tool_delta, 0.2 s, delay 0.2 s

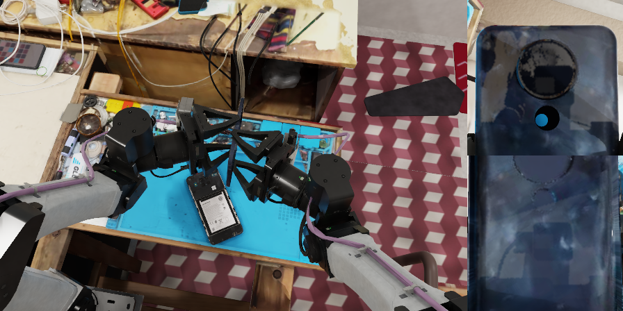R 6 599 254, -79 15 59, -5 95 -31, 76. L -4 610 290, 94 15 31, 5 -95 30, 76. Camera 798, 0 93 38, 100 0 0

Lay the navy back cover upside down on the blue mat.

R499501500499500500495 L500501500500500500514
